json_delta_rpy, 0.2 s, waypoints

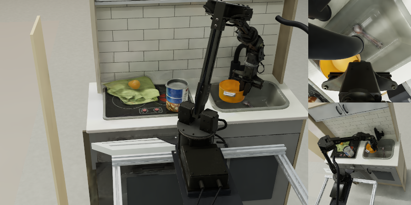R 245 -203 90, 6 7 -100, -63 -77 -9, 4. Camera -827 203 719, 85 -10 -52, -11 -99 0

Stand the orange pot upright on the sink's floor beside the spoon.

{"arm": {"position": {"x": -0.6, "y": 1.8, "z": -24.7}, "rotation": {"roll": 0.7, "pitch": -0.1, "yaw": 0.6}, "grip": 0.00}}
